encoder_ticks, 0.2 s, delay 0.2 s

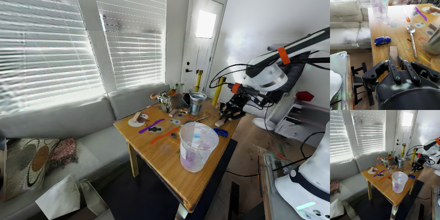R joints -3 -21 -33 -153 42 116 53, 375 -59 20, 27 72 -64, 94 -35 0, 25. Camera 392 505 371, 47 -70 -54, -83 -56 1
2016,1812,1675,311,2524,3367,2650,25

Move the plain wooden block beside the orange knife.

2008,1728,1721,329,2454,3347,2698,0
